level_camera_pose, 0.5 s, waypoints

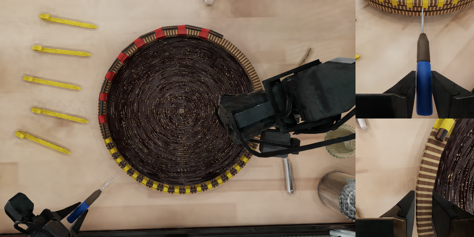R 166 663 -2, -2 98 -18, -100 0 9, 14. L -179 643 -176, 46 76 45, 70 -1 -72, 14. Camera 701, 1 100 0, 100 -1 0
R541666250498598482400500509014 L455661206546576545570499428014

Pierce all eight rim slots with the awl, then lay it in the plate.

R541666260503599483401500483000 L455661206546576545570499428000
